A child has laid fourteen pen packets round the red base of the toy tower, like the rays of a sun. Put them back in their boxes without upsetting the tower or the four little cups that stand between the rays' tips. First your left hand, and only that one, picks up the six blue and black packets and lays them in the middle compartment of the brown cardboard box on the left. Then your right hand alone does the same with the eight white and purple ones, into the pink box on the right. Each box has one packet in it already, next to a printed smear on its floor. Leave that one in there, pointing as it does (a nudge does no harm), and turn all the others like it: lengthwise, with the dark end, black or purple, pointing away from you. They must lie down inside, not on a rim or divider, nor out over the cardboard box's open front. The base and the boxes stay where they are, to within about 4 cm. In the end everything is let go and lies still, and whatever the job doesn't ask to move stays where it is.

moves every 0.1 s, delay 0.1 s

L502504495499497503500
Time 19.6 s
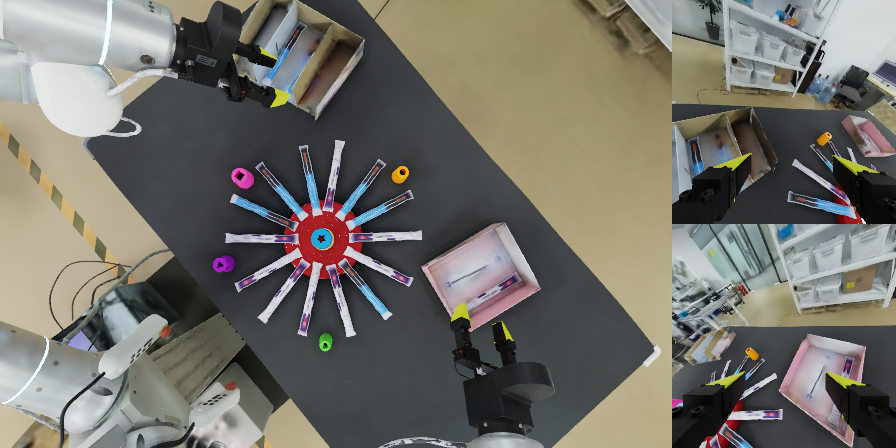C587 R560665222509564577583537459085e507572087 L474666326576564501531464412085e325586303

L503508490499494505500
L506515481500490509483
L506523476498486512483
L507526474499487514473
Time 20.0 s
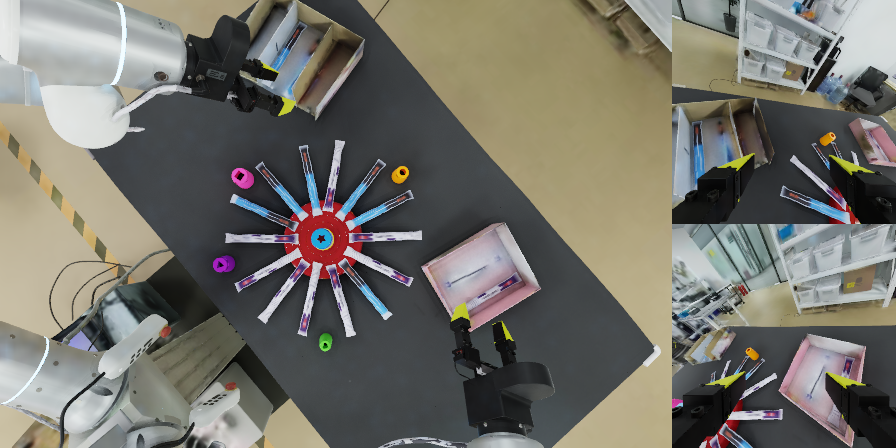C587 R560665222509564577583537459085e507572087 L476670318569572508549462421070e334578295

L506526476499487515482
L505524479499487514474
L505521481498487513482
L504519485497487513490
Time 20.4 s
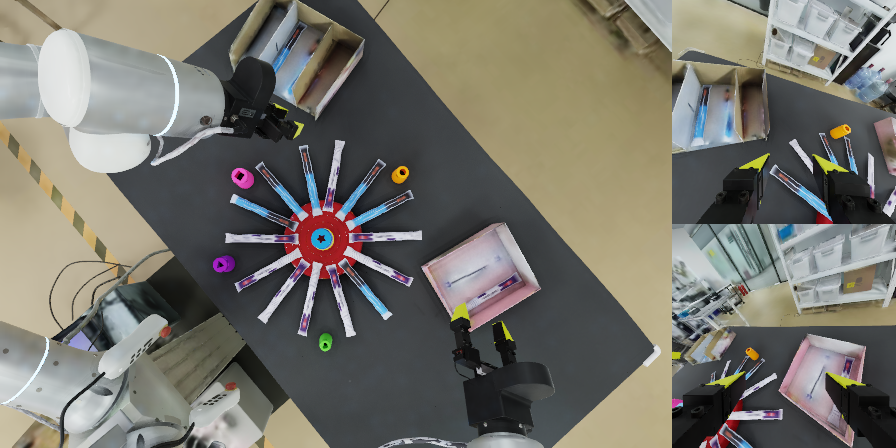C587 R560665222509564577583537459085e507572087 L478679309552584515570468437037e351567279

L505515487496487513500
L506512488496486511500
L506511488495486510500
L505513487494486510500
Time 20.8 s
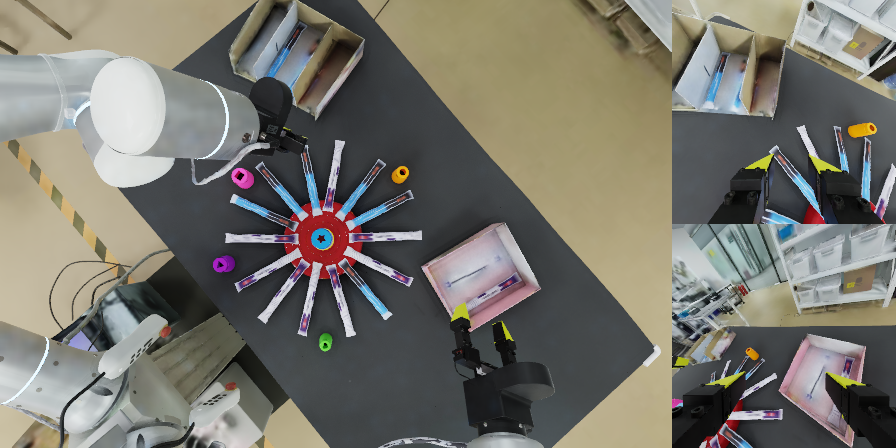C587 R560665222509564577583537459085e507572087 L479686303534593516587476456036e363563266

L506512488493486510500
L507512488493486509500
L508512488493486508500
L506514488492486508500
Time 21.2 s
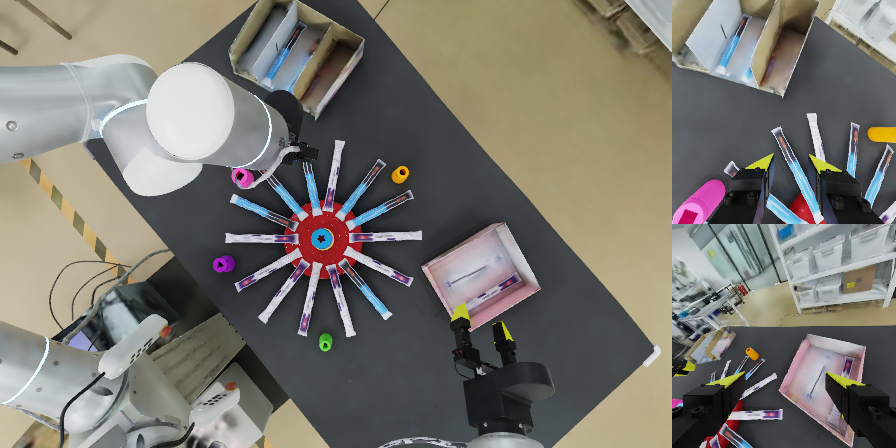C587 R560665222509564577583537459085e507572087 L481691297518598510597484479036e372564259

L506515489491486507500
L506514491491487506500
L505513493491488505500
L504510494493491504500
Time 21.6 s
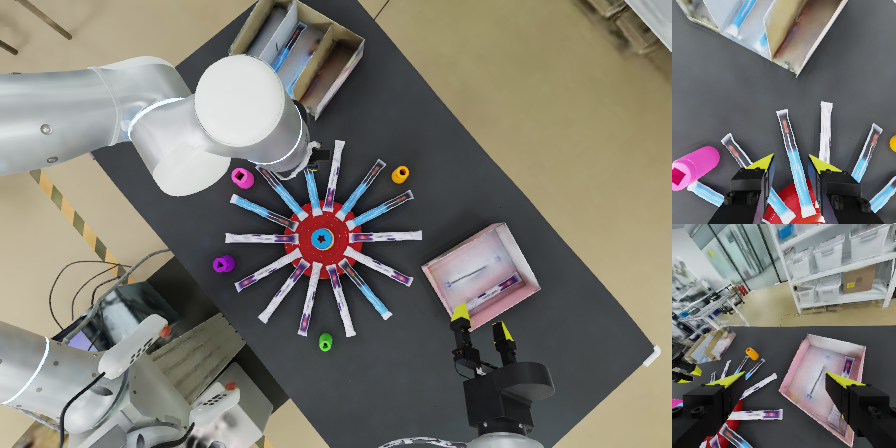C587 R560665222509564577583537459085e507572087 L482696292508600499600492501036e378567257

L504508496494492503500
L503507496494492503500
L503507497494492503500
L502506498495494502500
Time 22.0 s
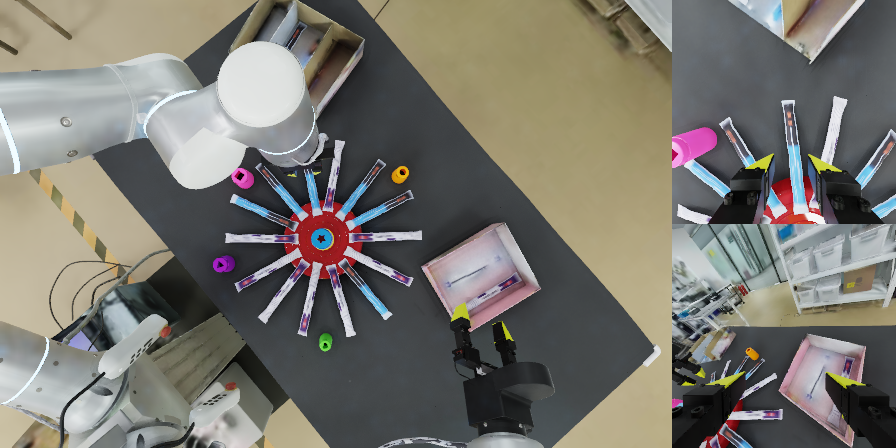C587 R560665222509564577583537459085e507572087 L482699291504599491599497513036e381570259

L502505498496495501500
L501505498496495501500
L501506498496495501500
L501505498498497501500
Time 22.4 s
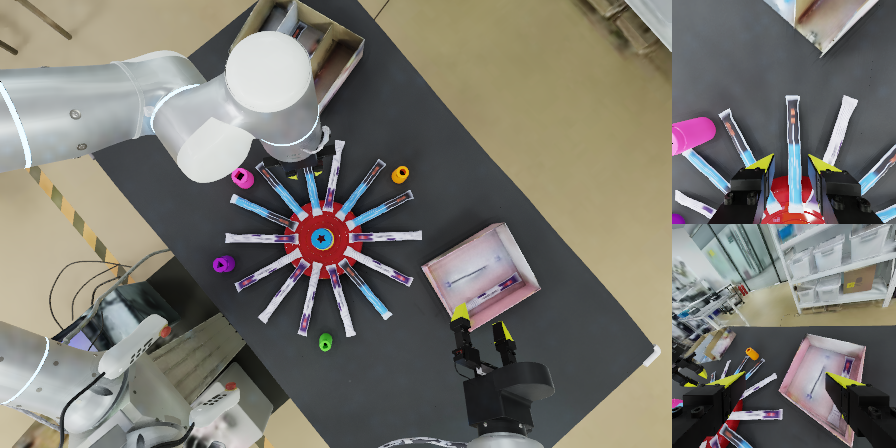C587 R560665222509564577583537459085e507572087 L483701290504599485598499520036e382571260

L501503499
L501501498
hold
hold
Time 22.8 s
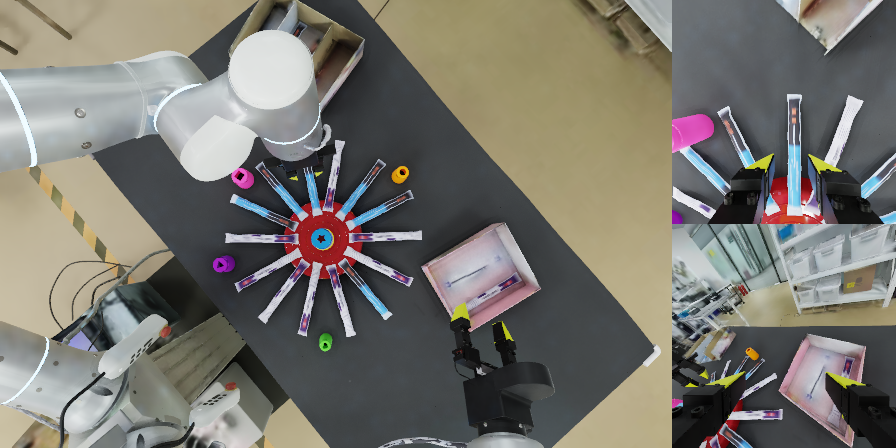C587 R560665222509564577583537459085e507572087 L483701290503599485598500521036e384573261

L503508498
L504516497499499500500
L504523495
L502526496
L501520496
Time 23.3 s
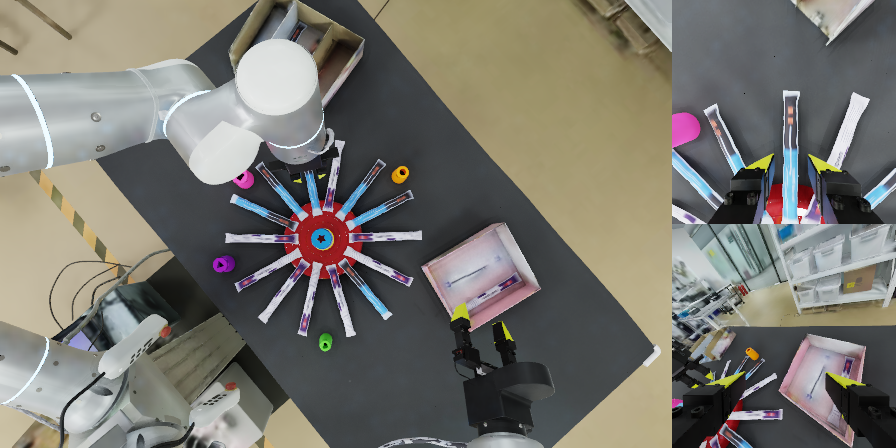C587 R560665222509564577583537459085e507572087 L485708289504599485598499522036e386575262

L500514496
L500507498500500500491
L499504498500500500491
L499502499500500501468
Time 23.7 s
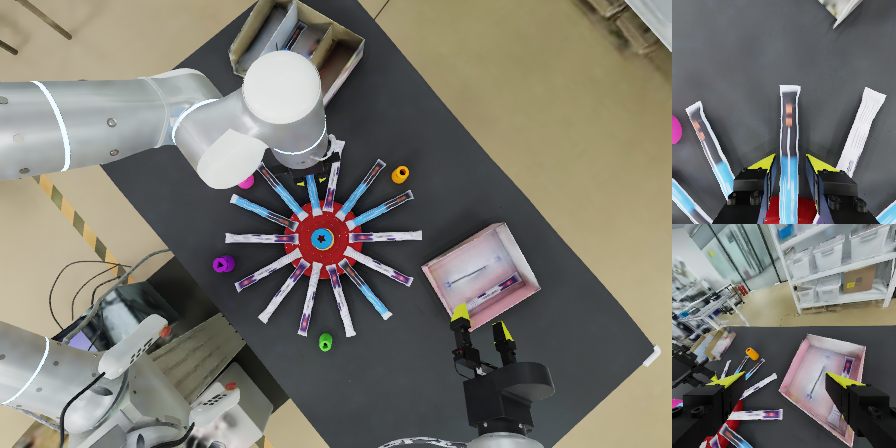C587 R560665222509564577583537459085e507572087 L485711289504599485598500522028e388577262

L499502499500500501472
L500498500500500500484
L499496500500500500484
L499486500500500500484
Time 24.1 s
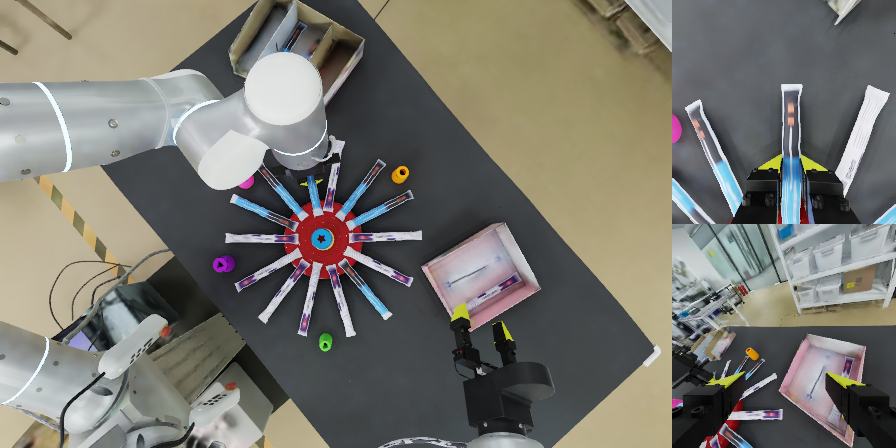C587 R560665222509564577583537459085e507572087 L485711288503599484598500522017e387576262

L500476501
L499465513501502499490
L498459525501504499490
L498460533502506499490
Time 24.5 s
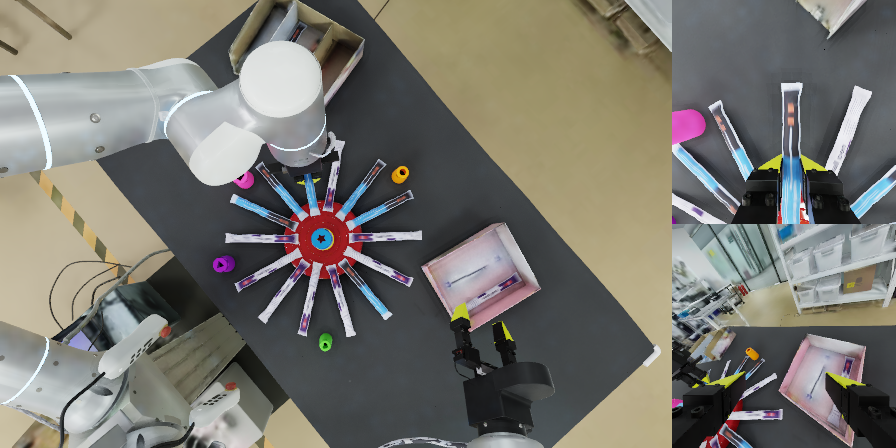C587 R560665222509564577583537459085e507572087 L483701290501599484598502518017e384573261

L499464536503508499490
L499470535504509499490
L499473535503509499490
L496481537503509499490
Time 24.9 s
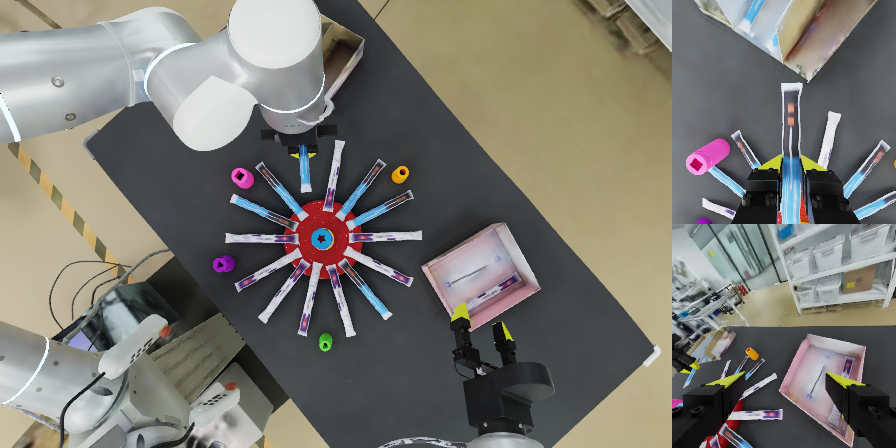C587 R560665222509564577583537459085e507572087 L482690302499599487600501504017e380572264

L496486540503509499490
L494493540503509500490
L495497541503509499490
L495501540502509499490
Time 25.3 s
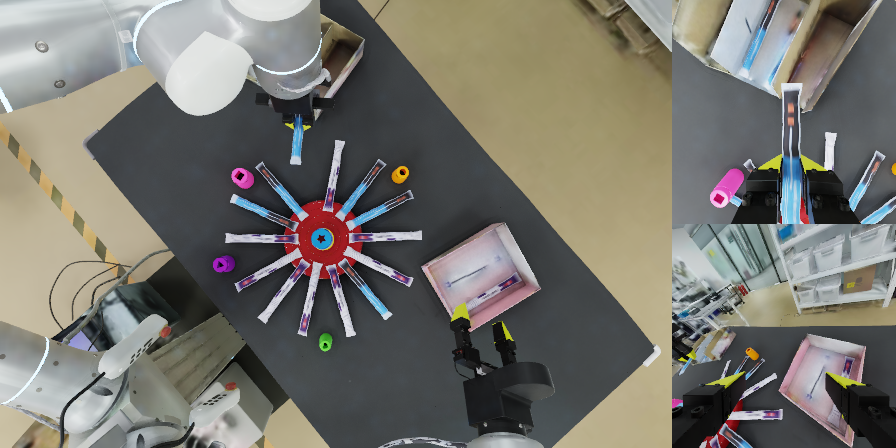C587 R560665222509564577583537459085e507572087 L480687316499600491599500489017e379574268

L494502539502509499490
L495503539502509499490
L495502537502509499490
L495503538503509499490
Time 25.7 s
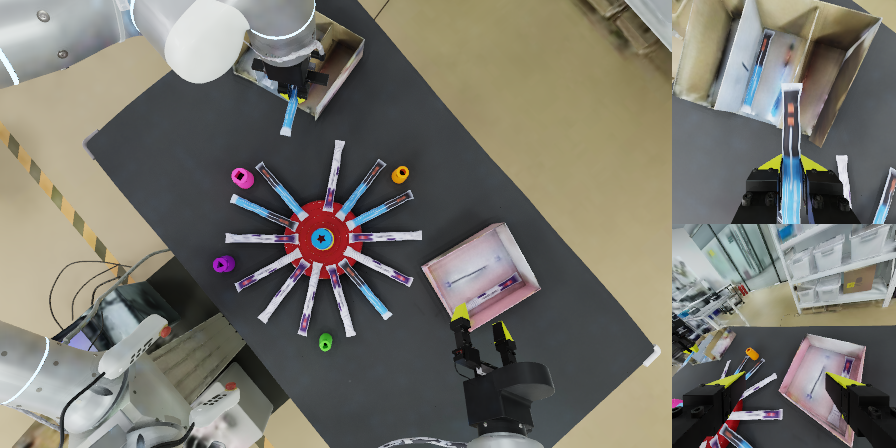C587 R560665222509564577583537459085e507572087 L477689330498600494597500474017e379577274

L495503538503509499490
L495503537502509499490
L495503537502509499490
L497502523501505500490
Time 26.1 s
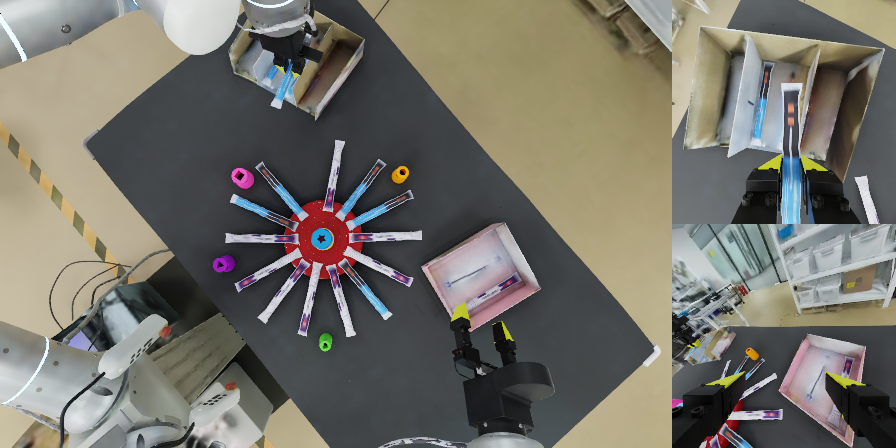C587 R560665222509564577583537459085e507572087 L475690344499600497592500460017e379582279

L498503520501505500490
L499503520502509499490
L498503517501506499490
L497504514501503499490
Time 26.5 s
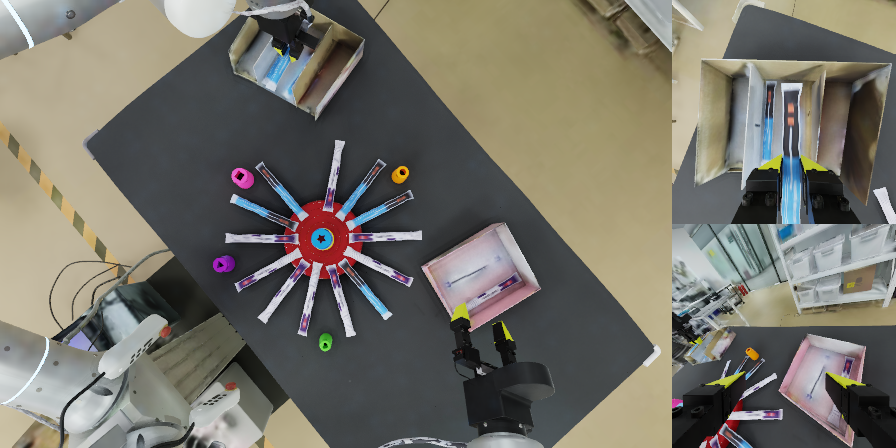C587 R560665222509564577583537459085e507572087 L474692351499600499588500453017e379585282

L498502514501503499490
L498502512501503500490
L498502511
L500503508
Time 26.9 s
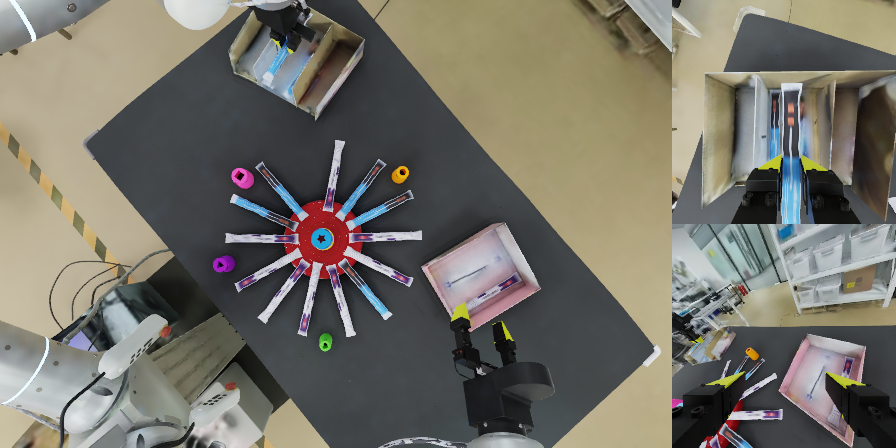C587 R560665222509564577583537459085e507572087 L473692356500600500586500449017e379587284

L499503506
L499503505
L500502505
L500503505
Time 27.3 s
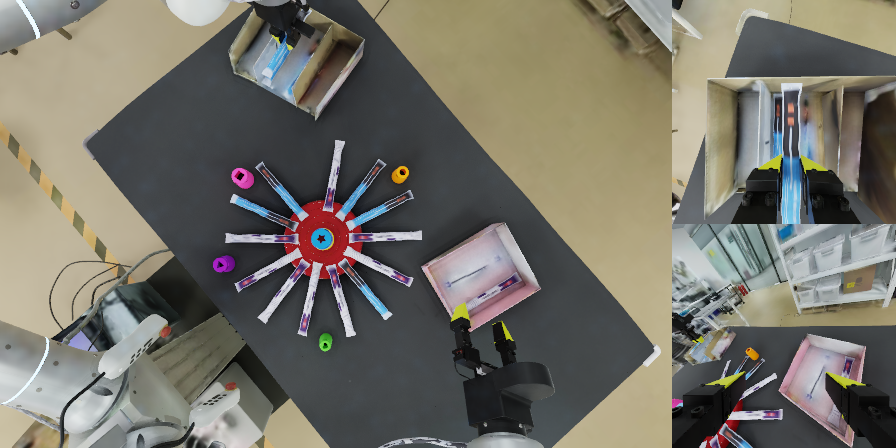C587 R560665222509564577583537459085e507572087 L473693358499600501586501449017e380588285

L500503505
L500502503
hold
hold
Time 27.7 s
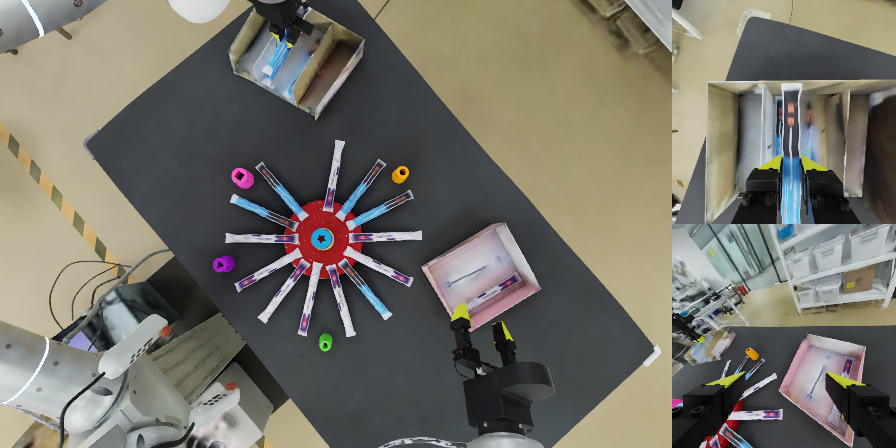C587 R560665222509564577583537459085e507572087 L473694359499600501586501449017e380589286

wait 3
L500505500
L501511499500501500490
L500522499
L499532498
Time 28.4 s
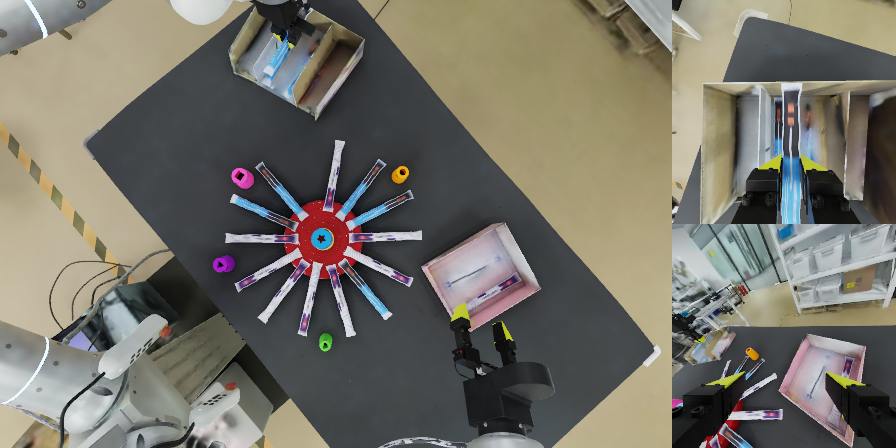C587 R560665222509564577583537459085e507572087 L474697360501600501586500449017e381591287

L497535498
L497534497
L498524498
L499516498
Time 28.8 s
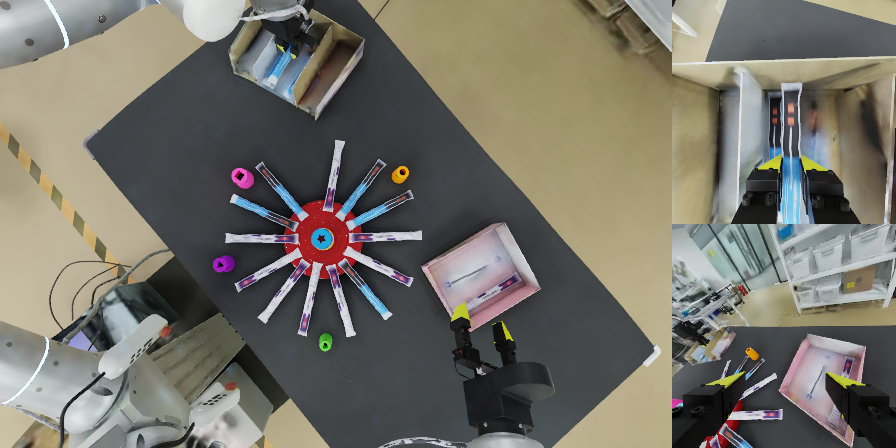C587 R560665222509564577583537459085e507572087 L473709359500600501586500449017e382595289

L499508499499501500514
L500504499500501500507
L500500500500500500505
L500497500
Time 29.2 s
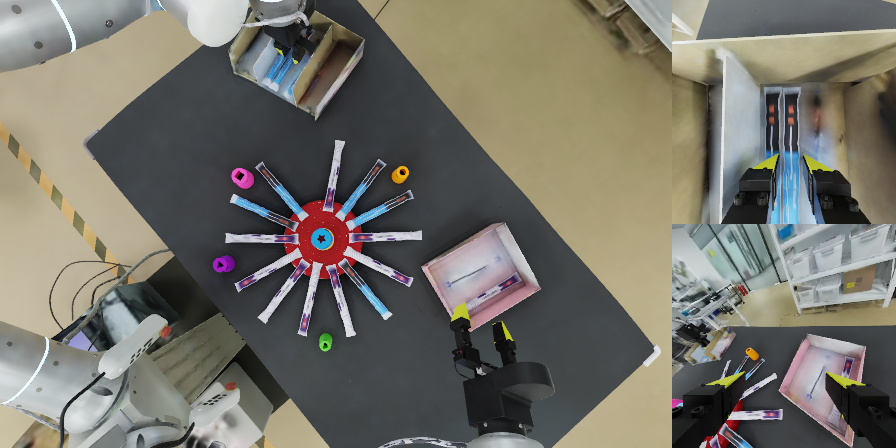C587 R560665222509564577583537459085e507572087 L473711359500600500585500448024e383596289

L500486499
L500474500
L501460502
L501453504
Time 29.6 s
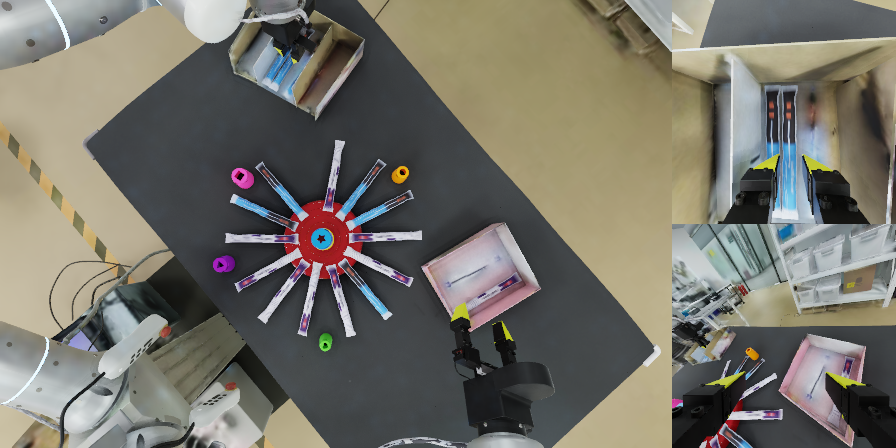C587 R560665222509564577583537459085e507572087 L473704358499600499585500447024e382593288

L501462505
L501473505
L497480492500495500500
L496480479500492501500
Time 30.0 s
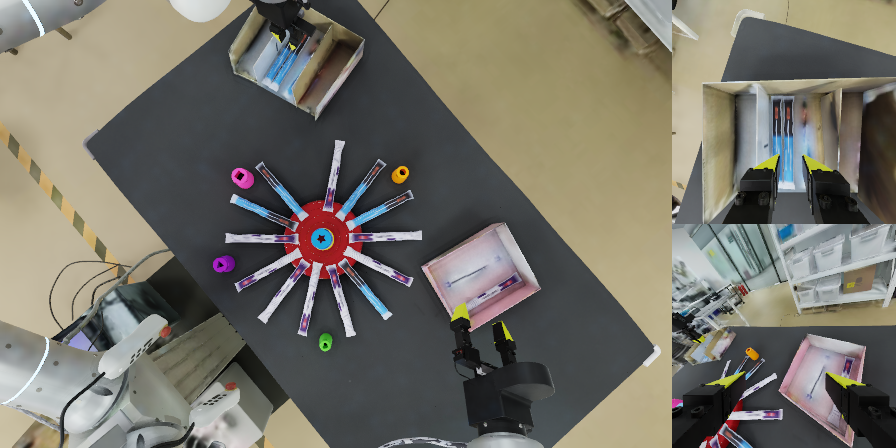C587 R560665222509564577583537459085e507572087 L473693358500600499587500450024e379588285

L496483469499488501500
L496488464499485501500
L494496462498484501507
L493500462497484501507
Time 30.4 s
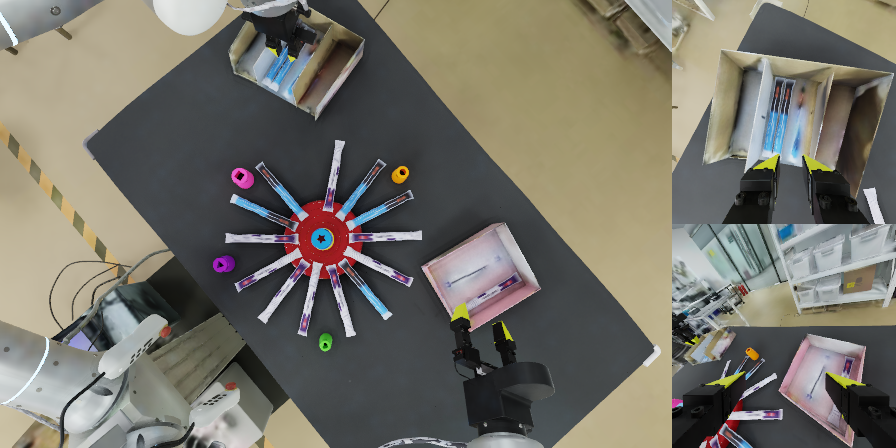C587 R560665222509564577583537459085e507572087 L473687345499600498595500470026e376580280

L492503462497484501509
L492505462498484501505
L492507462498484501500
L492508461497484501500
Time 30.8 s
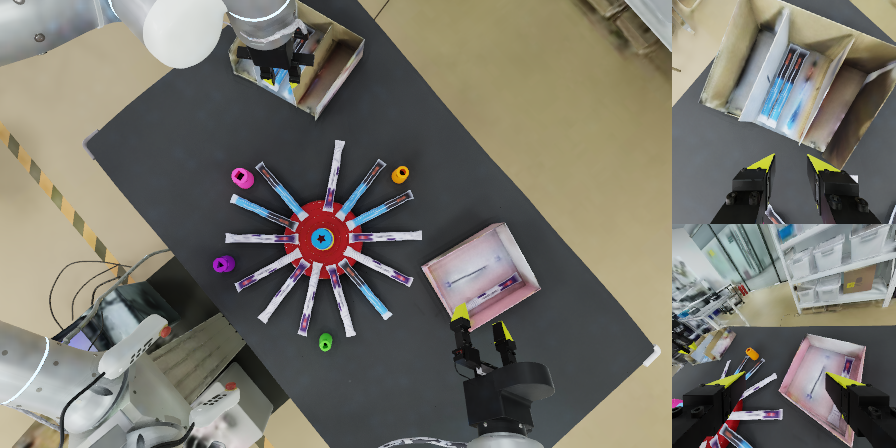C587 R560665222509564577583537459085e507572087 L472688330500600495600499494034e374574274

L492509462497483501500
L492509462497483501500
L492509462498484500500
L492510462498484500500
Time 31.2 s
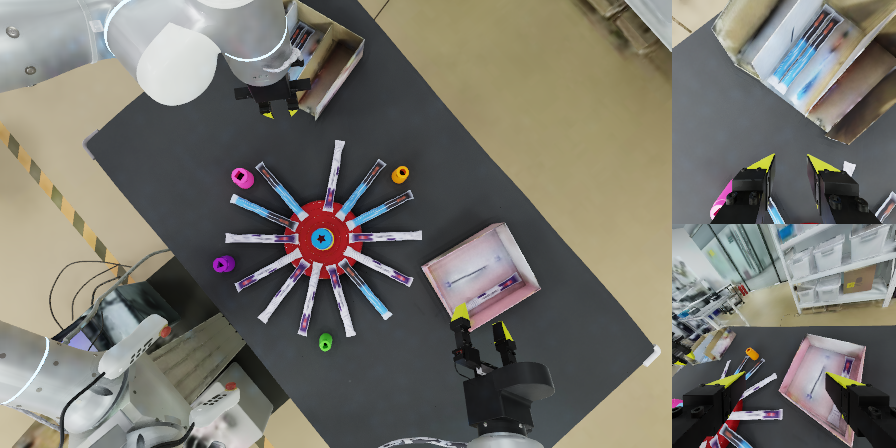C587 R560665222509564577583537459085e507572087 L471691316503600492598499520034e372570269

L491510461497484500500
L491510461497484500500
L491510461497484500500
L491510461498484500500
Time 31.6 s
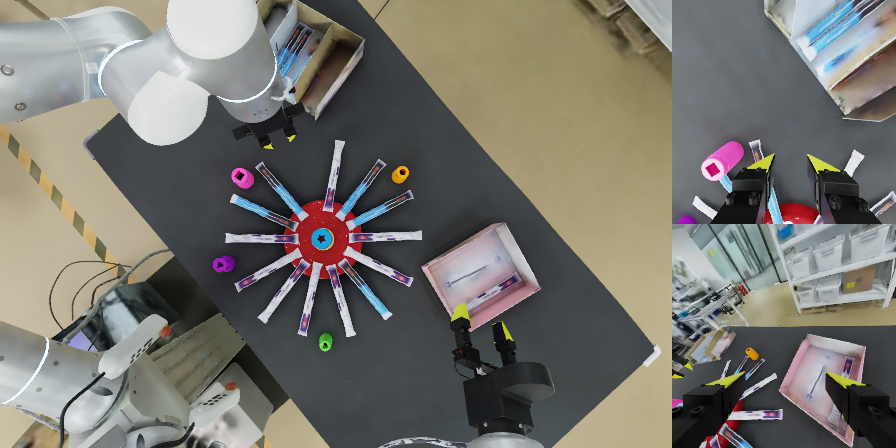C587 R560665222509564577583537459085e507572087 L470694302506599489590499544034e370566265

L492507475499491501500
L493508478498491501500
L496507480498486500500
L494507482499491500500
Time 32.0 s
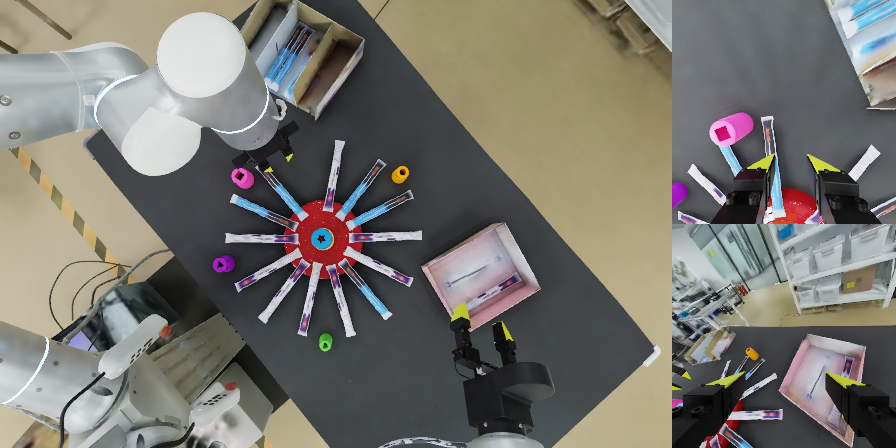C587 R560665222509564577583537459085e507572087 L469697293509599489580499560034e369564261

L494508483499494500500
L496507486499494500500
L496507486499495501500
L497505488
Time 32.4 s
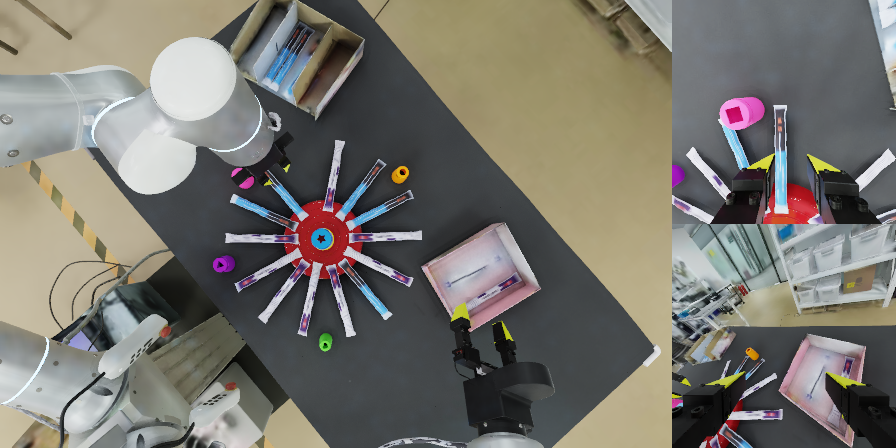C587 R560665222509564577583537459085e507572087 L468699288510599488575500566034e370563259

L498504490
L498504492
L499504493
L499504493
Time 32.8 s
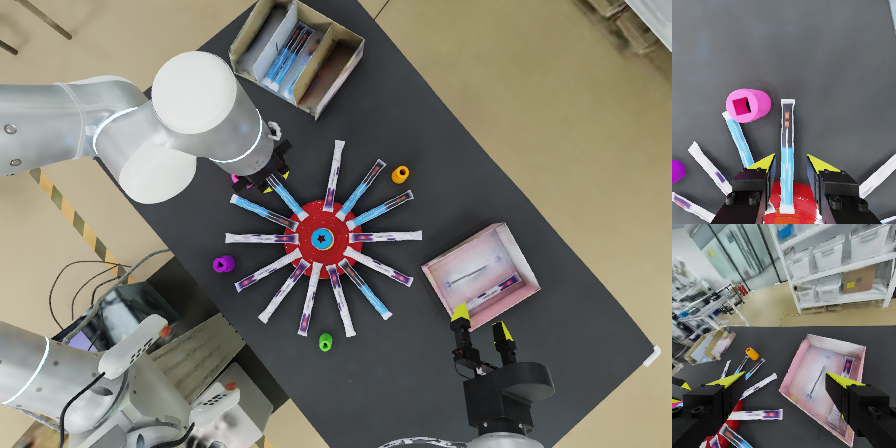C587 R560665222509564577583537459085e507572087 L467700285510599488575500566034e370563258

L499503493
L499503493
L499503495
L499502497
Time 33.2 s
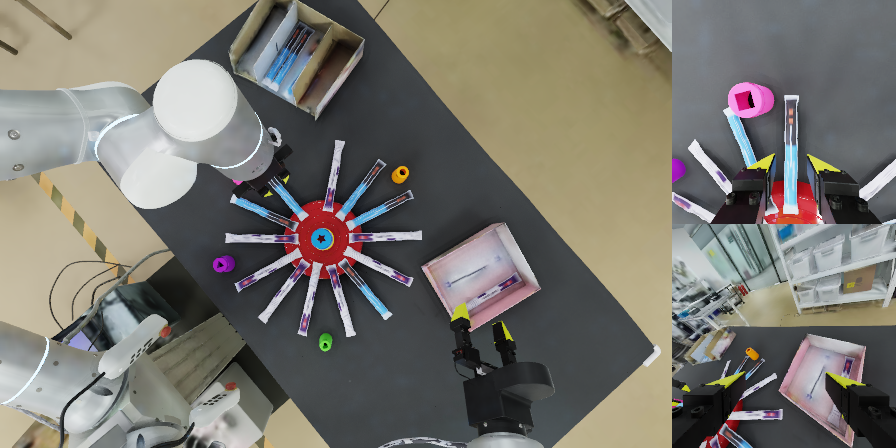C587 R560665222509564577583537459085e507572087 L467701283510599488575500566034e371563258

L499501498
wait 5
L502508499
L503515499
L502523497
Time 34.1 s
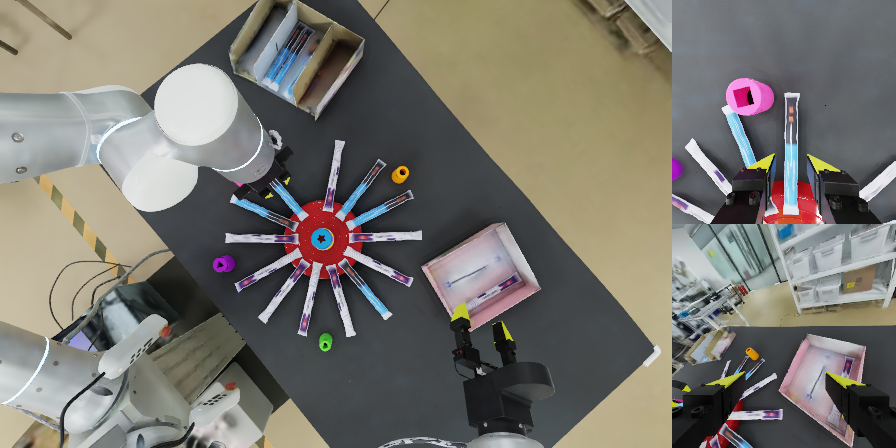C587 R560665222509564577583537459085e507572087 L468704283510599489575500566034e372564258

L502525497
L501521496
L500515497
L500507499500500500493
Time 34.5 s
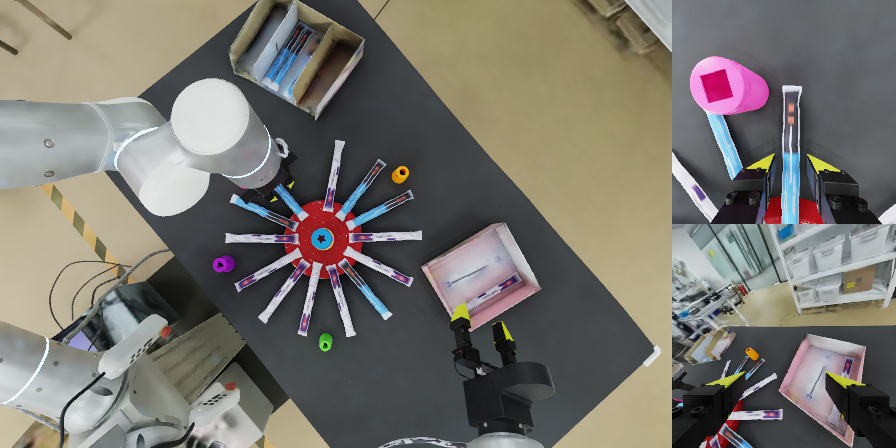C587 R560665222509564577583537459085e507572087 L469711282510599489575500566034e376567260

L500504500500500500493
L499502500500500500468
L499501500500500500472
L499498500500500500484
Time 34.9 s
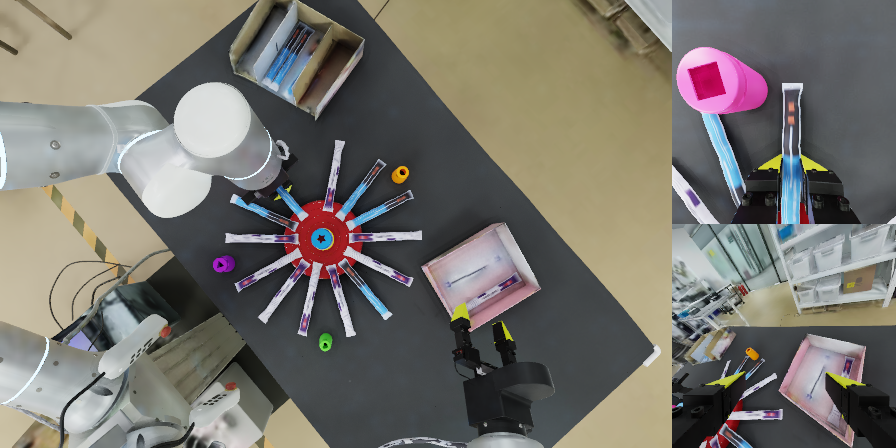C587 R560665222509564577583537459085e507572087 L469712282510599489575500567016e377568260

L499496500500500500484
L500485501500500500484
L500475502
L503465515501504499490
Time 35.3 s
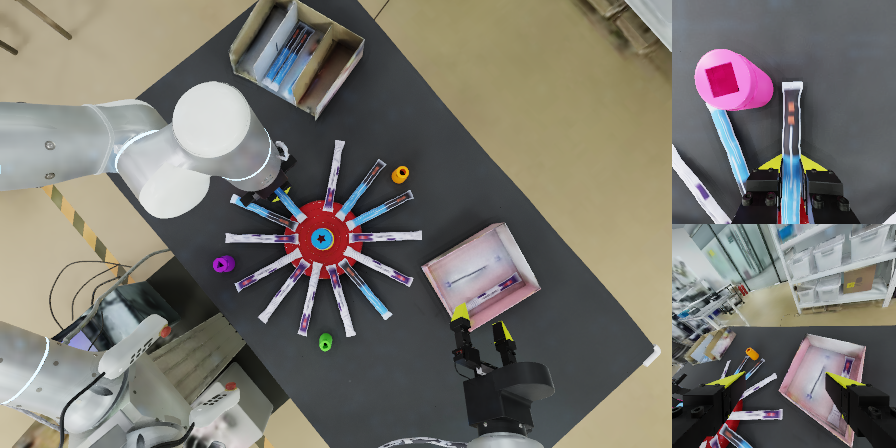C587 R560665222509564577583537459085e507572087 L468708280509599488575501566016e375566259

L505460526502507499490
L507462535503511499490
L508465537503515499490
L508472538503515499490
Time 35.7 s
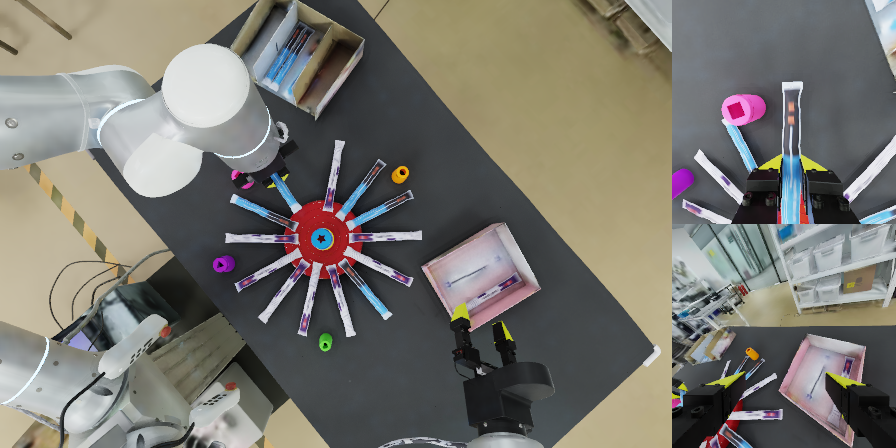C587 R560665222509564577583537459085e507572087 L469696289506599488586502551016e370563260

L508476541503515499490
L507484542503516500490
L508488544503515500490
L509494543502515499490
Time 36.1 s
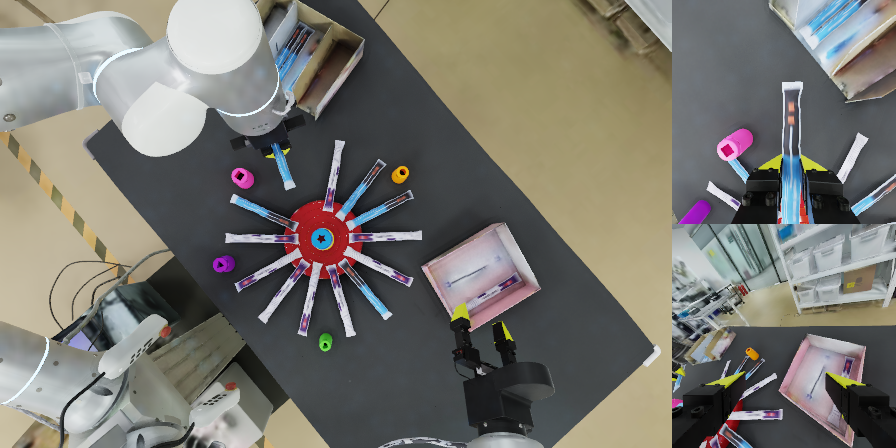C587 R560665222509564577583537459085e507572087 L470689303502599490596501529016e370565264

L509498542502516499490
L507500541503516500490
L507500541503516500490
L508500541503516499490
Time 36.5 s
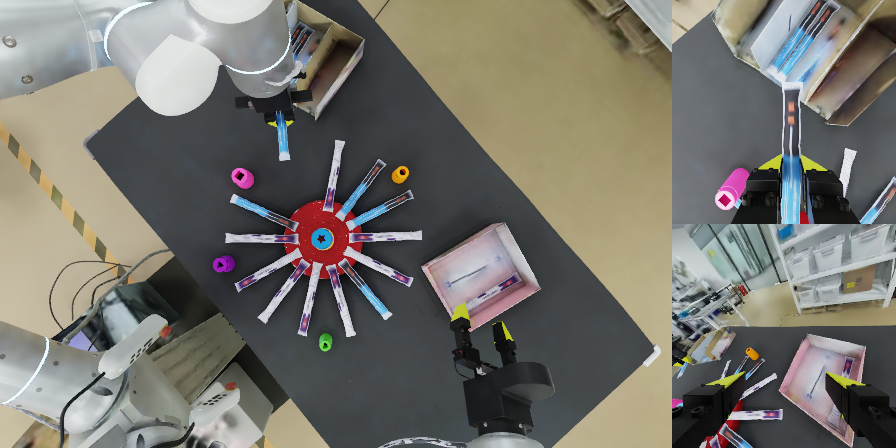C587 R560665222509564577583537459085e507572087 L472690318500600492600501504016e373571270

L508501541503516499490
L507501541502516499490
L507501540502516499490
L507501541503515499490
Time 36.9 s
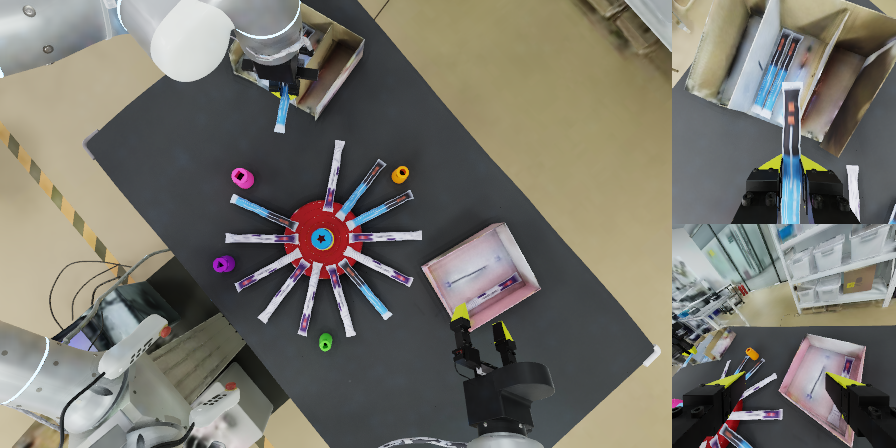C587 R560665222509564577583537459085e507572087 L474690333499600495598500479016e376577276

L507501541503516499490
L505500526502509499490
L505500523502508499490
L504501523502513499490
